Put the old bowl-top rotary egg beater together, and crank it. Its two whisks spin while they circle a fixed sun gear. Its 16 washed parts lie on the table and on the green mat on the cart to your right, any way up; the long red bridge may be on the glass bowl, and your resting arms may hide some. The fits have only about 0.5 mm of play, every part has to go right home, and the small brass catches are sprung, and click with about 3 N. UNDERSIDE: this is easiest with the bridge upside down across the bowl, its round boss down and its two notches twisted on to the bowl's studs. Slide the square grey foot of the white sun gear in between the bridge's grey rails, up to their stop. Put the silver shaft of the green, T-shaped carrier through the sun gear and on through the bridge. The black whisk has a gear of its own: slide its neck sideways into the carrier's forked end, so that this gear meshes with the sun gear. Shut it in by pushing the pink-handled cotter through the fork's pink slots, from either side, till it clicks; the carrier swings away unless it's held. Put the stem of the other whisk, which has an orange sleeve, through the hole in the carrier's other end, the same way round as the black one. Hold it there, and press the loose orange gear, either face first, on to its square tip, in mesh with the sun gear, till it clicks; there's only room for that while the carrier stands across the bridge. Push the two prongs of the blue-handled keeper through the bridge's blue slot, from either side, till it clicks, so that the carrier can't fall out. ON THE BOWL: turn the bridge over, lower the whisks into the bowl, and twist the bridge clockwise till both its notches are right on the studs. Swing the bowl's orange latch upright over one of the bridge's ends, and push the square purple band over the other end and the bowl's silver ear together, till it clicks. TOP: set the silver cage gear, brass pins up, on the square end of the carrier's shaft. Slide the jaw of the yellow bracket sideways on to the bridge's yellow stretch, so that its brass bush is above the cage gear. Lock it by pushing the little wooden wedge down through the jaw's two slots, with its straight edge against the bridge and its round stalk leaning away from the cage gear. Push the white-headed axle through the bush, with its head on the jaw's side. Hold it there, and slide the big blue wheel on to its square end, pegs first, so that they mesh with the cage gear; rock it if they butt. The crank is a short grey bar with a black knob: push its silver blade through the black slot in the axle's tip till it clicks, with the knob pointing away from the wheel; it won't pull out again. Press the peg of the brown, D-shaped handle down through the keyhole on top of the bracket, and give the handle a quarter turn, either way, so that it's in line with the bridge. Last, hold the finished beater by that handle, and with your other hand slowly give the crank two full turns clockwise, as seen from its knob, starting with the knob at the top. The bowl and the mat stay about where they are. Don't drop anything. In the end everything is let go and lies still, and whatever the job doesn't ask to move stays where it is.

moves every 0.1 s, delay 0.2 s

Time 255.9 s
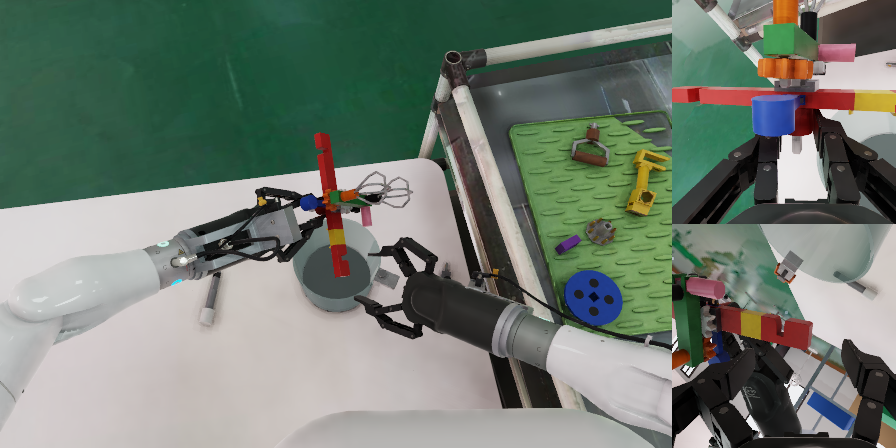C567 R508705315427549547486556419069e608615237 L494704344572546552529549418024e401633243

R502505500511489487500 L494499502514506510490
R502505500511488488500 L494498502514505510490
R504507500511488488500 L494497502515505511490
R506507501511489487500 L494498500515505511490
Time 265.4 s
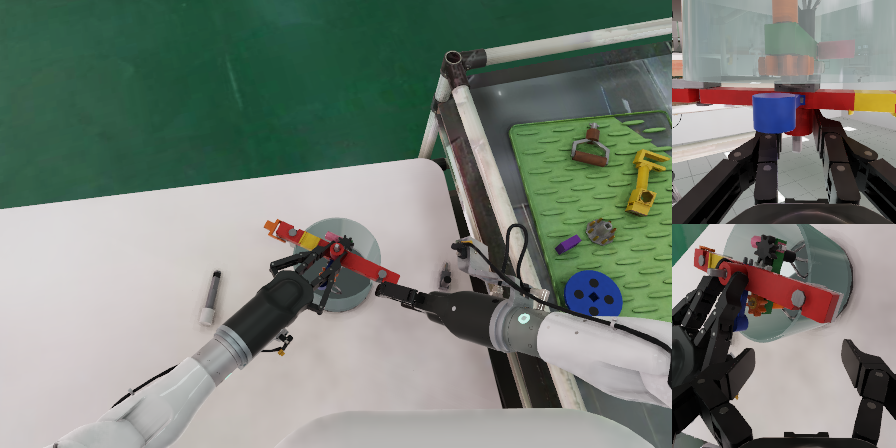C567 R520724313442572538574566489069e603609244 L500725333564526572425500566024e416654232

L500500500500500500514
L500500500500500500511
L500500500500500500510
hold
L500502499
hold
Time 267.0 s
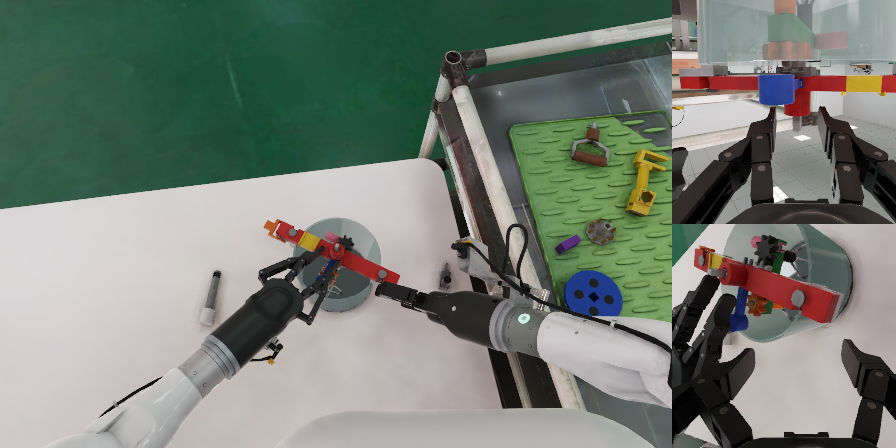C567 R520724313442572538574566489069e603609244 L496723329564525572425500567034e409652229

L493500494
L494500495
L496501497
L497501499
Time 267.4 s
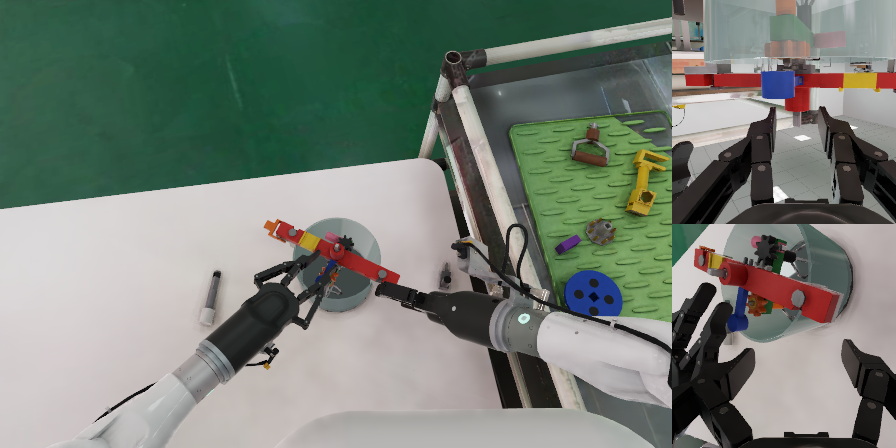C567 R520724313442572538574566489069e603609244 L494722327564525572425500567034e407652228

L498501499
L498501499
L498501499
hold
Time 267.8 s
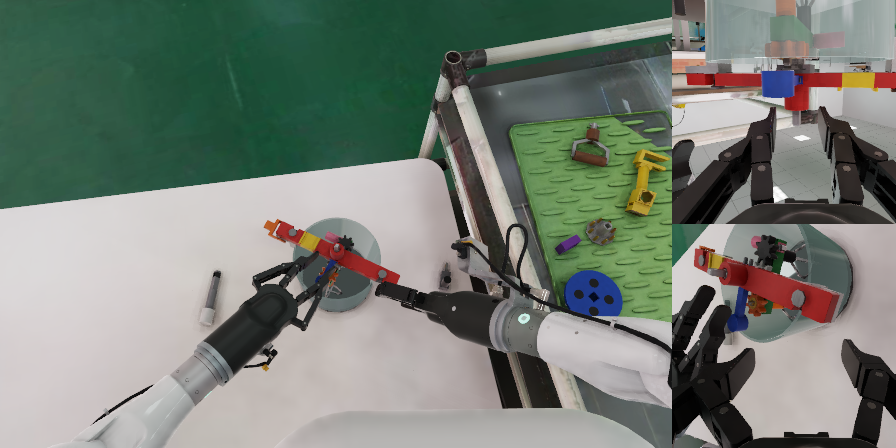C567 R520724313442572538574566489069e603609244 L494722327564526572425500566034e406652228

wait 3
L490496489
L481492479
L483497485
L480500496501499507466
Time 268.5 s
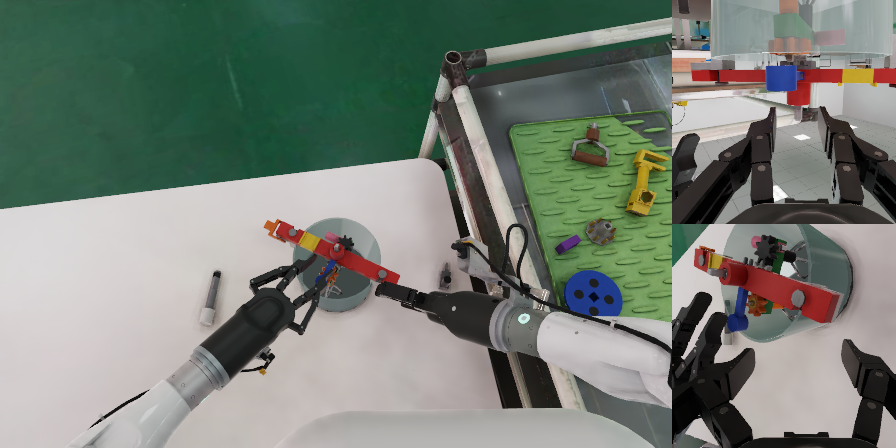C567 R520724313442572538574566489069e603609244 L492721323564525572425500566034e403651226

L476499500503500514466
L466505508502499515477
L466508517502499514500
L472505521502500512500
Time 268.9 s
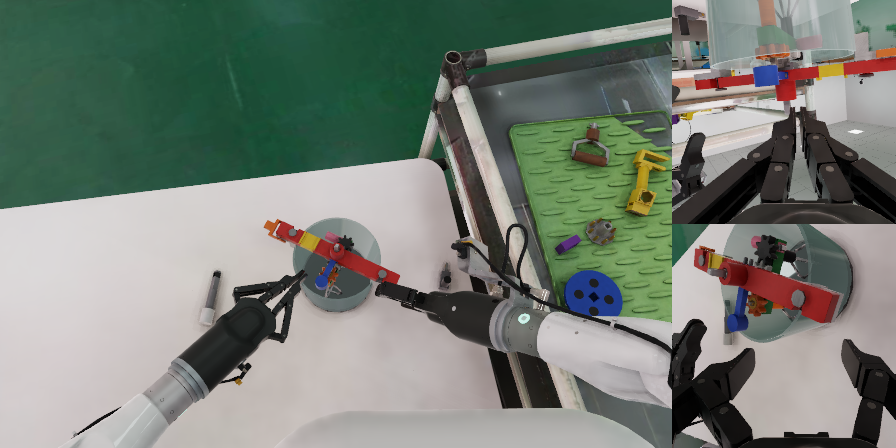C567 R520724313442572538574566489069e603609244 L483721320561532573426489566001e395646222

L476506523502500511500
L476510526502501511500
L477511527502501511500
L483511525503502512500
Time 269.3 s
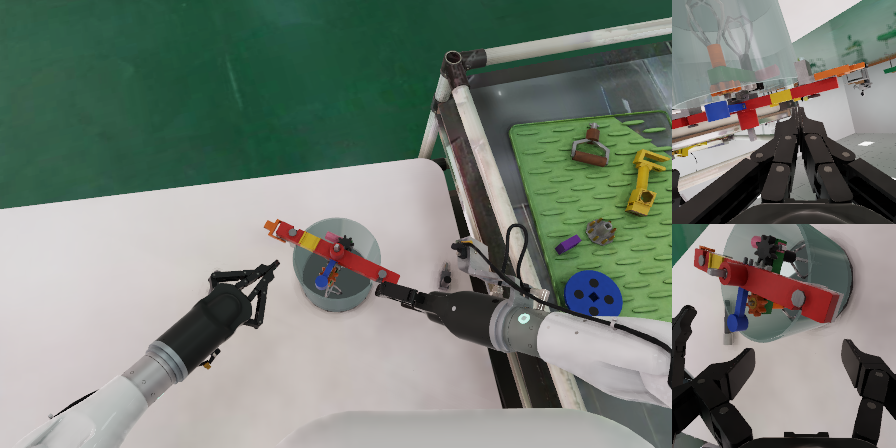C567 R520724313442572538574566489069e603609244 L471725328554540574429475566000e392642224

L490512520502502511500
L494511517501502509500
L495507515501501507500
L497504510501501504500
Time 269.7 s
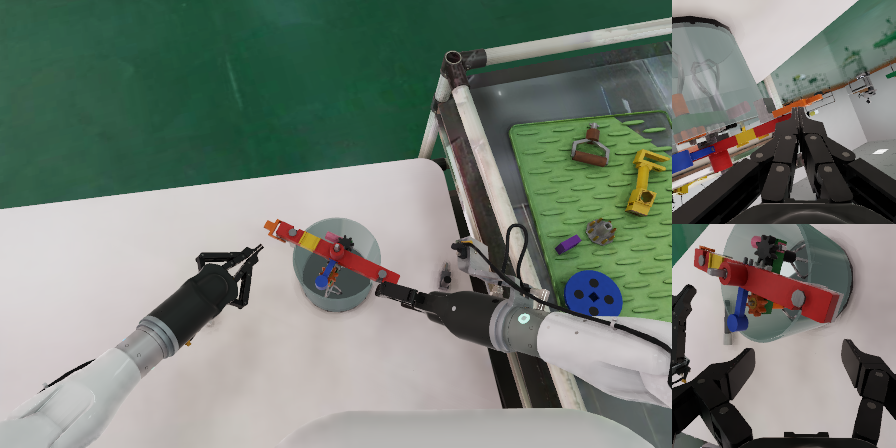C567 R520724313442572538574566489069e603609244 L464730336549546574434464566000e394640229

L501504508500500503500
L503504508501501503500
L505504507
L504504506500501502500
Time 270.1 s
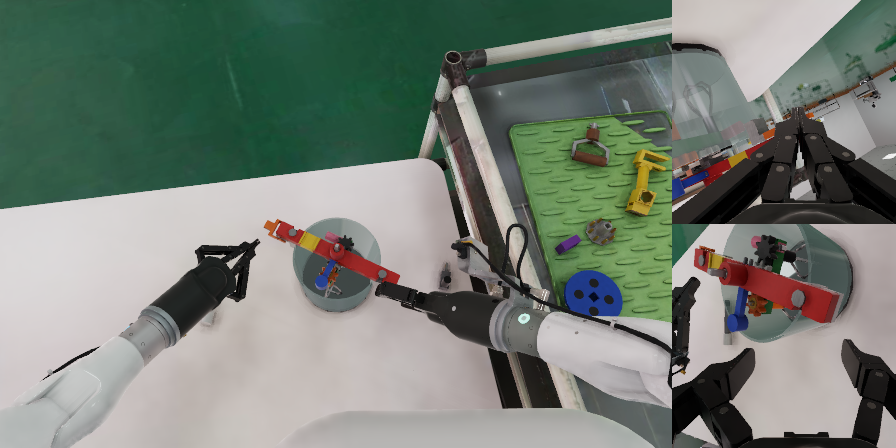C567 R520724313442572538574566489069e603609244 L463733340546549574437459566000e396640231

L504503507501501503500
L504502507e506504502
L503503507500500502500
L502505502
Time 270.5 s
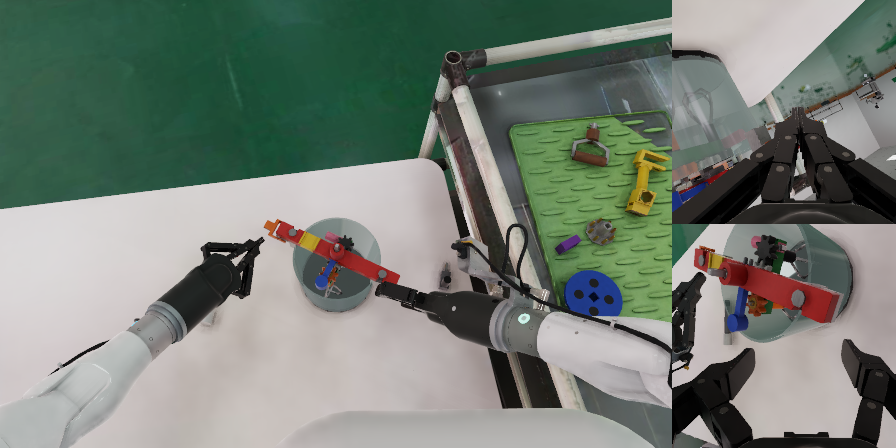C567 R520724313442572538574566489069e603609244 L464735342546550574439457567000e399641233

L502503500
hold
hold
hold
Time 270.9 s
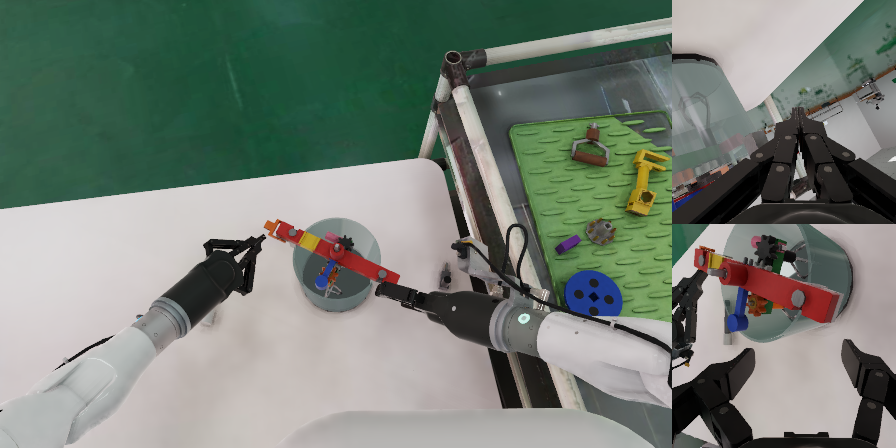C567 R520724313442572538574566489069e603609244 L464736343545551574440456567000e400642234

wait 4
L501501503
L503502505
L504501504
L505498506
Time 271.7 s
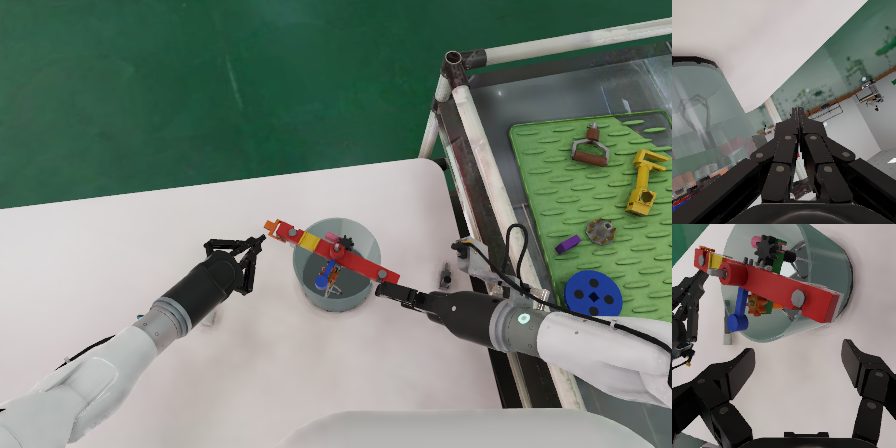C567 R520724313442572538574566489069e603609244 L464737343544551573440457567000e401642234

L504500506
L504499505
L505499505
L504499507
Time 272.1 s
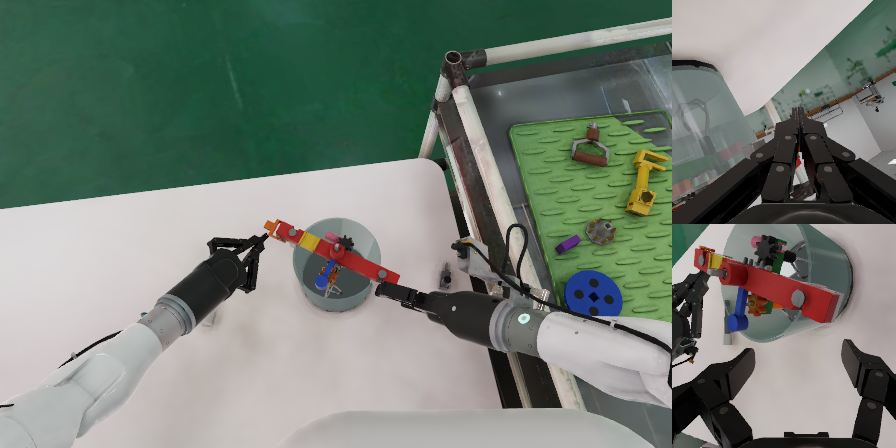C567 R520724313442572538574566489069e603609244 L465738345544551573440457567000e403643236

L504498506
L505498505
L505500506
L504499505
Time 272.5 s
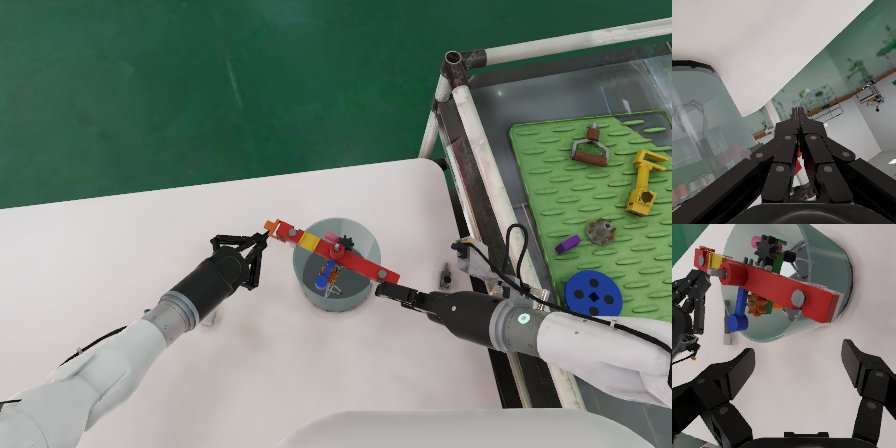C567 R520724313442572538574566489069e603609244 L466739346544551573440457567000e405643237

L503495503
L501493502
L499491503
L497491504
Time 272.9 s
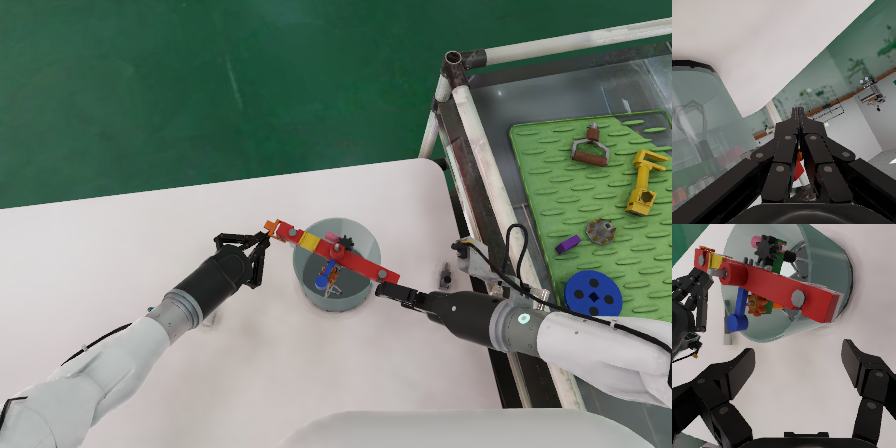C567 R520724313442572538574566489069e603609244 L468739347545551573440457567000e406643238

L497490504
L497491503
L497490504
L499489504
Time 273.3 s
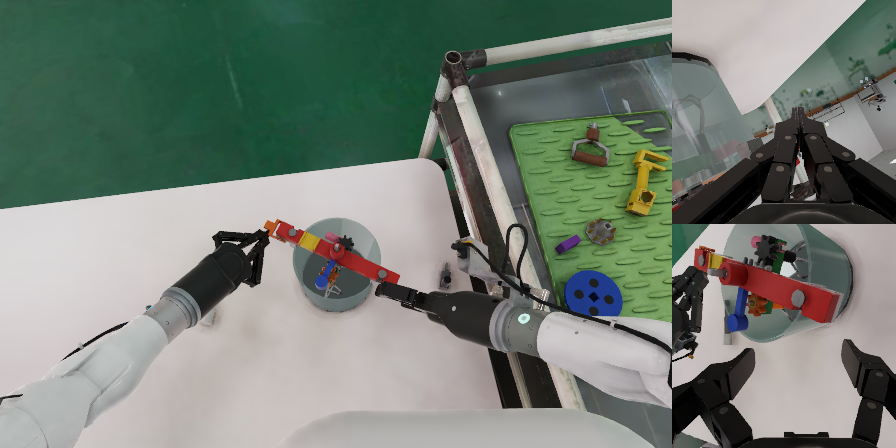C567 R520724313442572538574566489069e603609244 L467737347545551573440457567000e405642238

L499488504
L499489504
L499489504
L500490503
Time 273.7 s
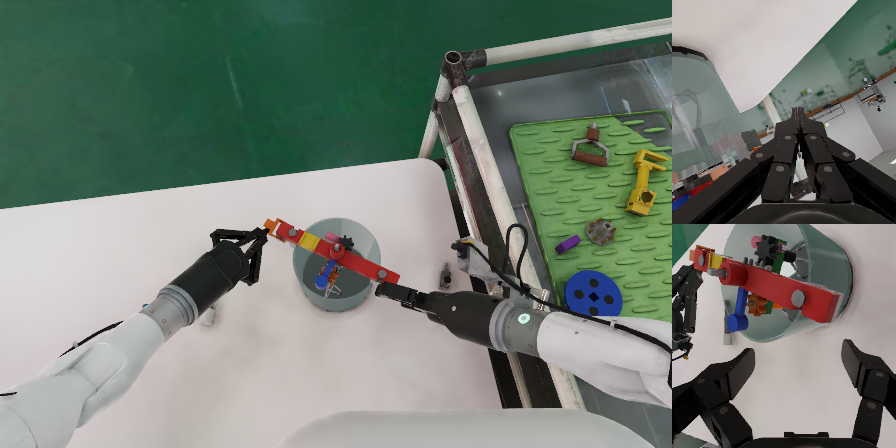C567 R520724313442572538574566489069e603609244 L467735347545552573440457567000e402641237

L500490503
L500490503
L500492502
L500492502
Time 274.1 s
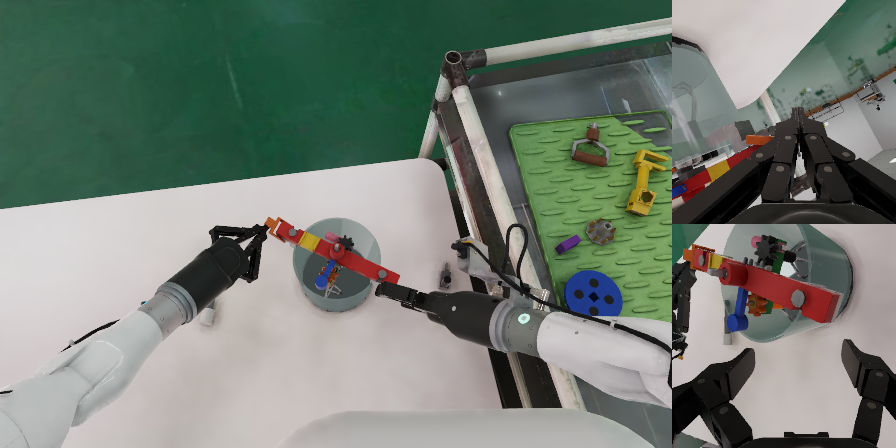C567 R520724313442572538574566489069e603609244 L467732347545551573440457567000e401640237

L501491501
L501492501
L501493499
L502493498
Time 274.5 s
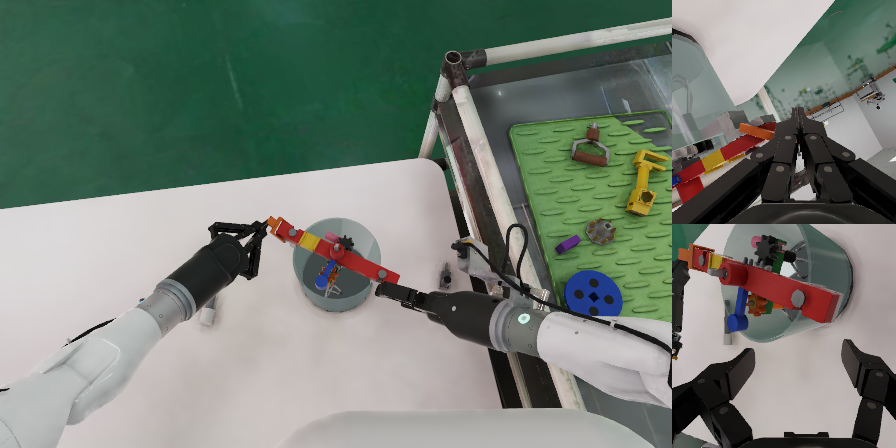C567 R520724313442572538574566489069e603609244 L467729348545551574440456567000e399640235

L502494498
L502495498
L502495498
L503495498
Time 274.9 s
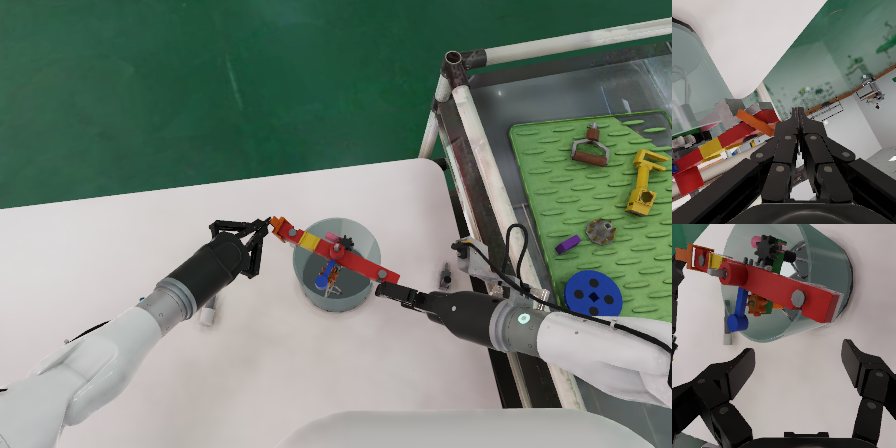C567 R520724313442572538574566489069e603609244 L468727348545551574440456567000e398640233

L503495498
L503496497
L503497497
L503498497
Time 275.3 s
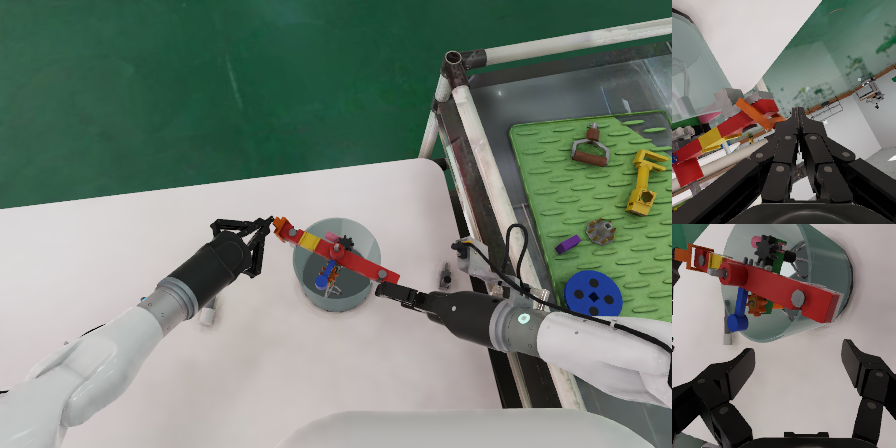C567 R520724313442572538574566489069e603609244 L469725347545551574440456567000e397642230

L504498497
L505497496
L506497496
L506498497
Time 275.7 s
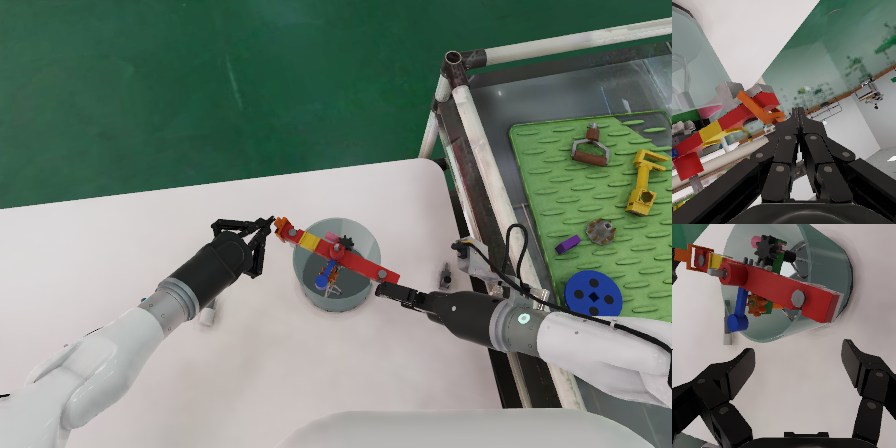C567 R520724313442572538574566489069e603609244 L470724347544551574440456567000e398645228

L507498497
L507498496
L507498496
L506499496
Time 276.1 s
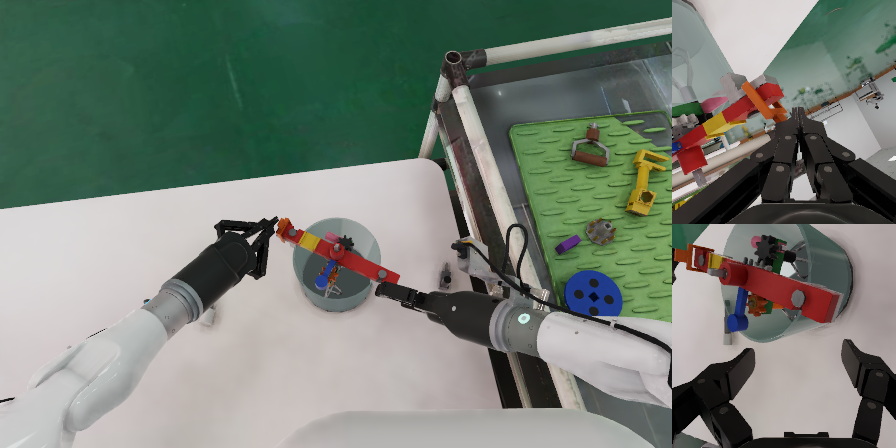C567 R520724313442572538574566489069e603609244 L471723346545551574440456567000e399648225

L506499496
L506500497
L504501498
L503501498
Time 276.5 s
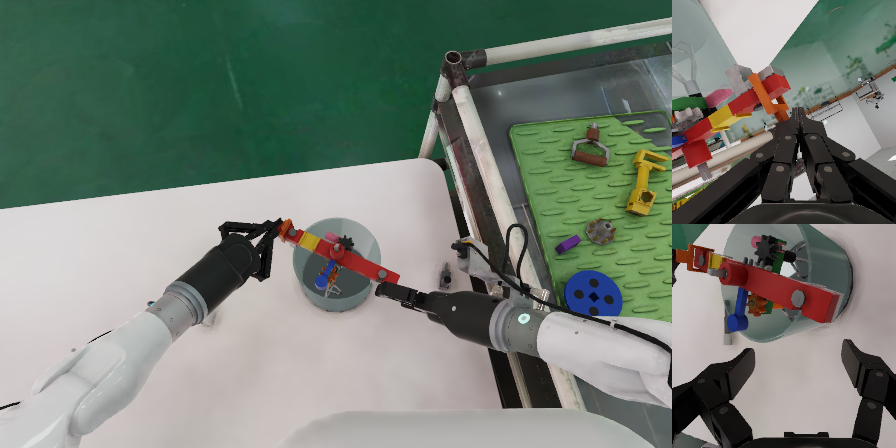C567 R520724313442572538574566489069e603609244 L473722345545551574440456567000e400650223

L502501498
L502501498
L502500498
L502500498
L502500498
L502501498
L502501499
L500500500
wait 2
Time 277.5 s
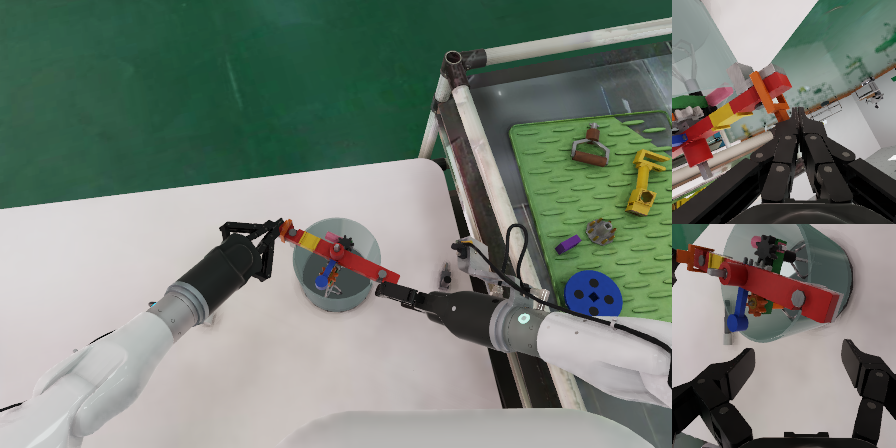C567 R520724313442572538574566489069e603609244 L473722345545551574440456567000e400651223

hold
hold
L497499500
L494498500
L494498500
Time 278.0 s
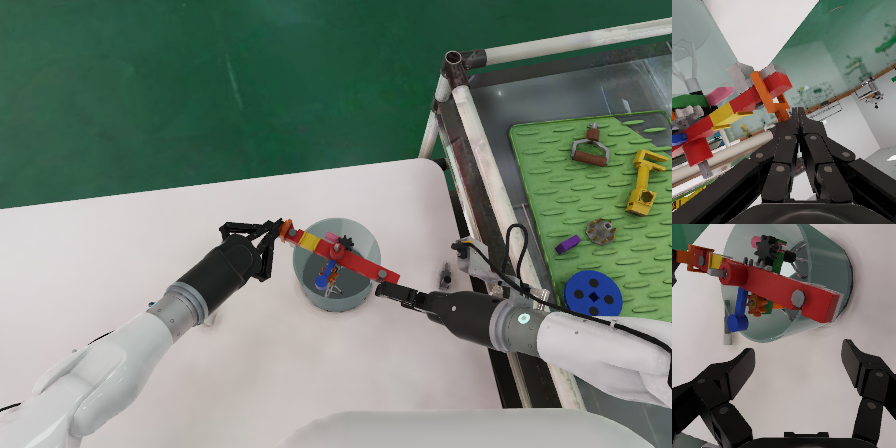C567 R520724313442572538574566489069e603609244 L473722344545551574439457567000e400650223

L492496502
L491494503
L490493505
L493493506
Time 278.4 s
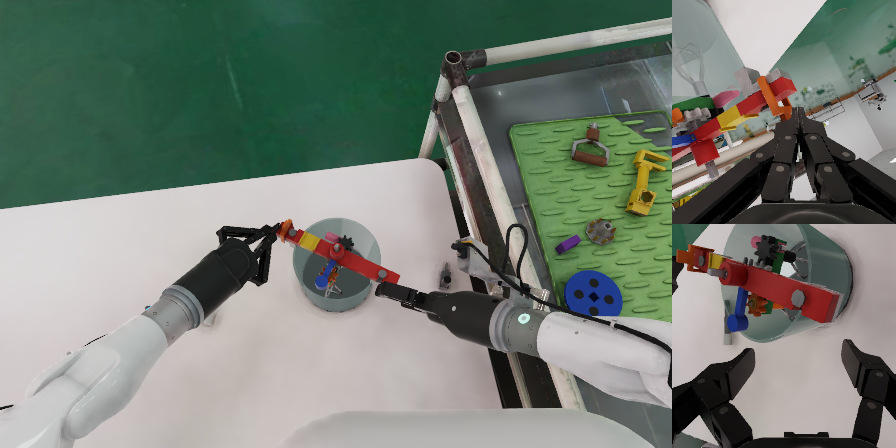C567 R520724313442572538574566489069e603609244 L472723343545552573440458568000e398649223

L495494506
L496495506
L495495506
L495495506
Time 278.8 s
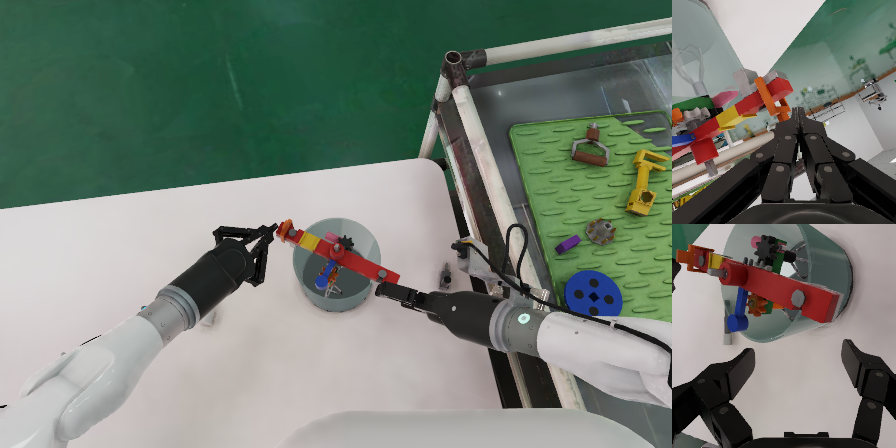C567 R520724313442572538574566489069e603609244 L471722343546552573440458568000e397647223

L495495506
L497497504
L498498503
L498499502
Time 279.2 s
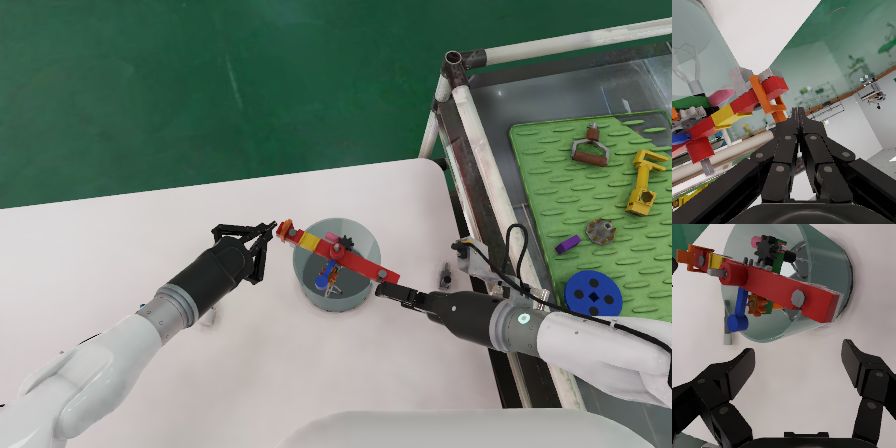C567 R520724313442572538574566489069e603609244 L471721343545551573440457567000e397647223

hold
hold
hold
hold
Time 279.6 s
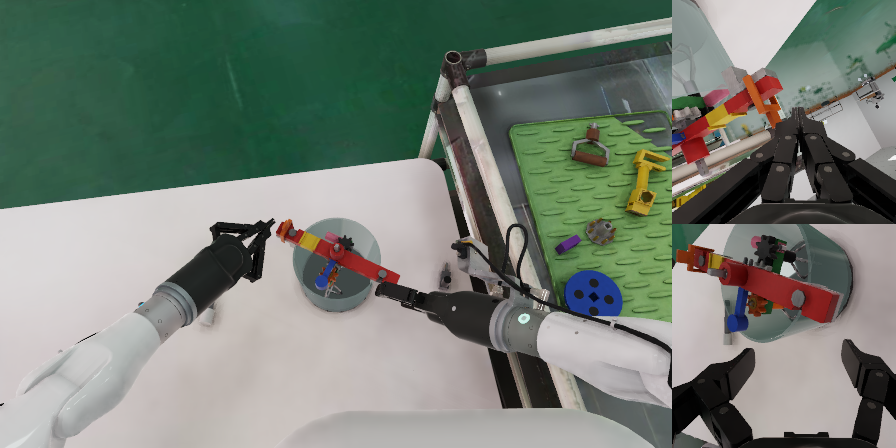C567 R520724313442572538574566489069e603608244 L470721344545551574440456567000e397647223

R507486504503496498475
R515471507505493497475
R524456513508490495482
R528452513509489494495
R530449514510490493500
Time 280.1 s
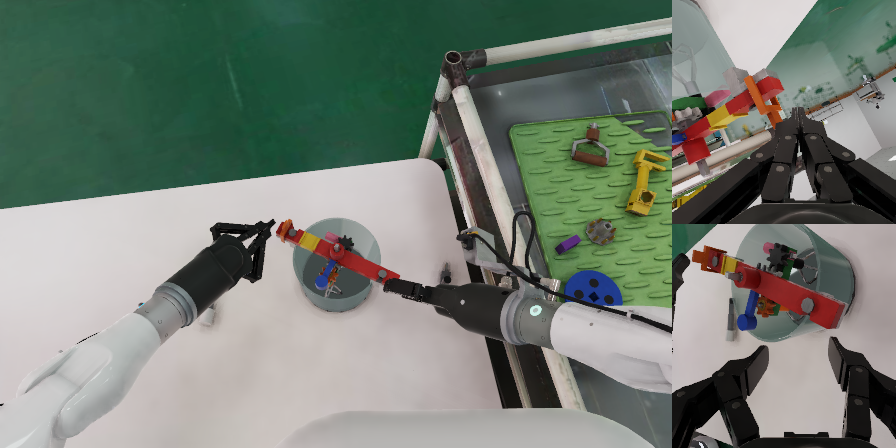C567 R523717314441572537577564497047e604603244 L470721344545551573440457567000e397647223

R531450512509490493500
R537454510509490492500
R542458511509491491500
R541470508507494492500
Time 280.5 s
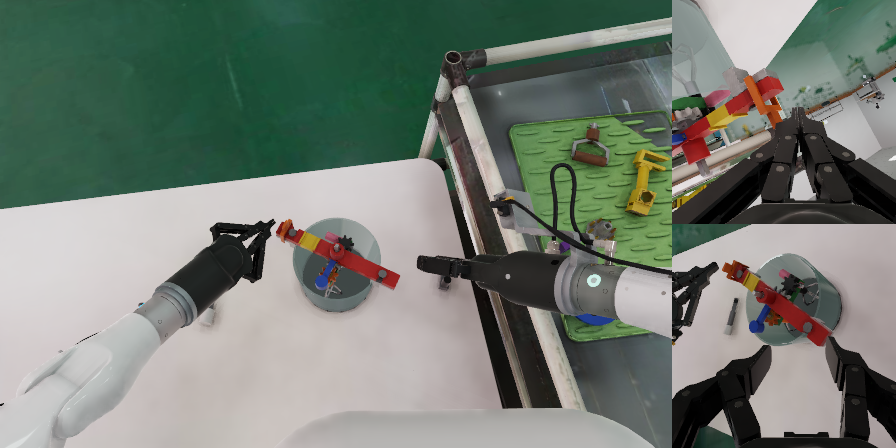C567 R534697319442572538581556517045e608589240 L470721344545551573440457567000e397647223

R537479506506496493500
R536485503505496493500
R524490502503498495500
R525496502503499495500
